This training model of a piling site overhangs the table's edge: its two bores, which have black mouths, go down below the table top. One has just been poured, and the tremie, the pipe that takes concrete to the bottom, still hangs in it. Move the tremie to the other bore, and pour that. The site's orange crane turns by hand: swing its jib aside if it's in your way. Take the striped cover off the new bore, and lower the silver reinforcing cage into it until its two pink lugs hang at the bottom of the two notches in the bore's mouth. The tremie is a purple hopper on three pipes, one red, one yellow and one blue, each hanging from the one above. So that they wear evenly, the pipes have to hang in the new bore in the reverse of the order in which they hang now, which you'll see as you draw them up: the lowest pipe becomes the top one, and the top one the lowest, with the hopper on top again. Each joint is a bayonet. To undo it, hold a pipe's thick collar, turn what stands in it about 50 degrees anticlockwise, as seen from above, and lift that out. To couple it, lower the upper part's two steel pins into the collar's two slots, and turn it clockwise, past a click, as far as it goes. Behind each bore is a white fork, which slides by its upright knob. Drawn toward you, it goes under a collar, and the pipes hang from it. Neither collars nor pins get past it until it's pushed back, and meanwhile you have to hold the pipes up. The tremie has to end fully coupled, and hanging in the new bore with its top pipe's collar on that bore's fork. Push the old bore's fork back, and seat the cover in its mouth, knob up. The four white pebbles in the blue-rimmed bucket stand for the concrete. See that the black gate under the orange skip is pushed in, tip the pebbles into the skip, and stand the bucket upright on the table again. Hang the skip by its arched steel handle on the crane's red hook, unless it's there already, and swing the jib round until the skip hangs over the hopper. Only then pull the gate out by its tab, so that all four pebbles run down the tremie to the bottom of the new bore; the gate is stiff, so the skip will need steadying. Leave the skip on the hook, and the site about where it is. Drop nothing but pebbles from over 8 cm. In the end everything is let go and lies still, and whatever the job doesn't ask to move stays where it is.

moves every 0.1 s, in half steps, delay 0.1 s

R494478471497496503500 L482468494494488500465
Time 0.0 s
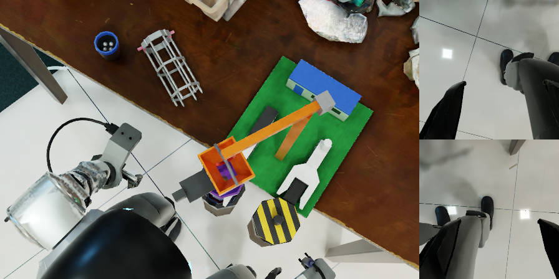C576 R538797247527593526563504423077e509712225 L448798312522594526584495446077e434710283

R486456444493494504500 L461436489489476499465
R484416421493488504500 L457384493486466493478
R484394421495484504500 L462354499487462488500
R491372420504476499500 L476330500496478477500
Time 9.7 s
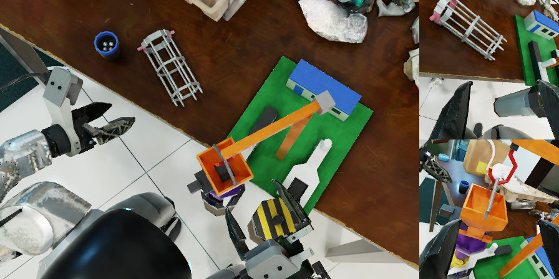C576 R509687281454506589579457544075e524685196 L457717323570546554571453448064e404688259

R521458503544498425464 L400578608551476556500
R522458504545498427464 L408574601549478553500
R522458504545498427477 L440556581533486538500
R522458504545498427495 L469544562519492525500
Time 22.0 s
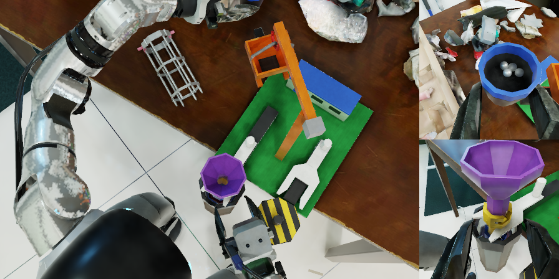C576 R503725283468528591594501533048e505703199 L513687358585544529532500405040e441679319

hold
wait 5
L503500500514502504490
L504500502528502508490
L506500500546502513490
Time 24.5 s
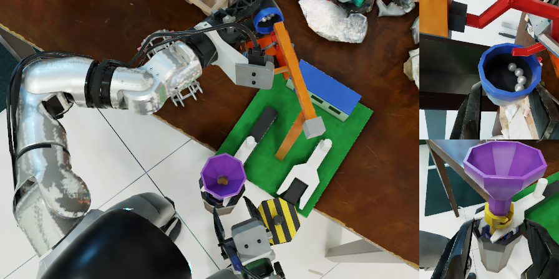C576 R503724283468528591594501533048e504703198 L516684352575513564506596474040e438678319

L502492496536498508490
L502492496532498507490
L502492493529500506490
L502490493527500506490
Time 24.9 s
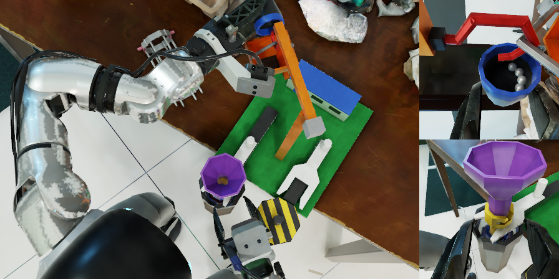C576 R503724283468528591594501533048e504703198 L517684352575505566501600492040e439677319

L502490493527500506490
L502490496528498505490
L500490497528500505490
L502490496527500503490
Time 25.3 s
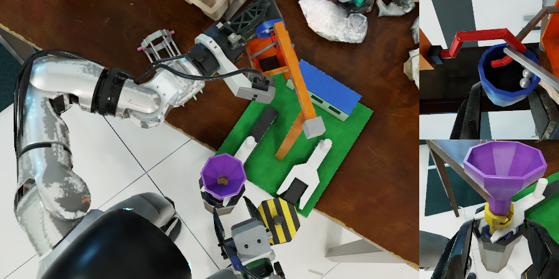C576 R503724283468528591594501533048e504703198 L517683350575499566496600506040e439677320

L500490497525498505490
L502490496525498505490
L502492496524498506490
L500496497515500502490
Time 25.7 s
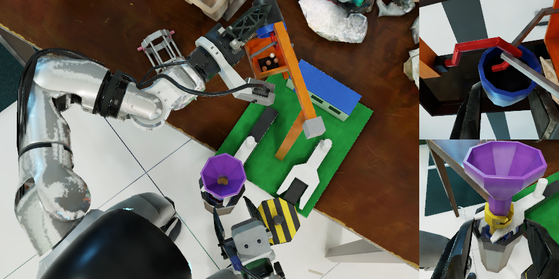C576 R503724283468528591594501533048e504703198 L517682349576493565493598520040e440676320

L500498500508500501490
hold
hold
hold
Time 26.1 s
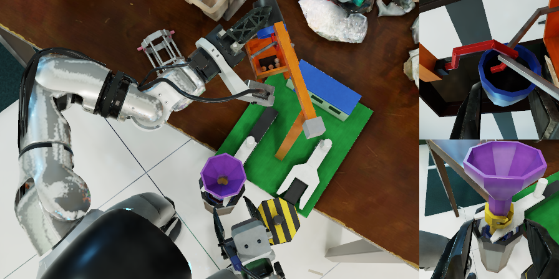C576 R503724283468528591594501533048e504703198 L518681349576491564492597523040e441676320

hold
L497502505485498495490
L496508511467498489490
L496512517439500482490
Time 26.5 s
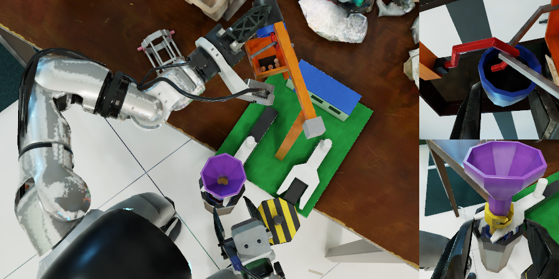C576 R503724283468528591594501533048e504703198 L517681350575492565493598521040e440676320

L497514518425502478490
L497510518418502473490
L497506518418500473490
L496508520418500473490
